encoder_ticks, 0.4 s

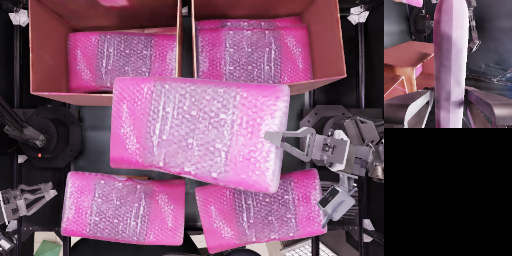R joints 20 -41 23 -41 46 -54, 2 -144 454, 16 94 -30, -2 31 95, 32. L joints -111 -27 47 41 102 -26, -142 375 216, 21 -78 -59, -8 -61 78, 53. Camera 8 -2 921, 2 0 -100, -1 -100 0
2281,1582,2307,1583,2576,1437,32,787,1739,2584,2518,3206,1749,53

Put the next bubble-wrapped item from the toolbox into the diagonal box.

2084,1640,2228,1813,2488,1234,0,636,1890,2611,2523,3204,1547,54
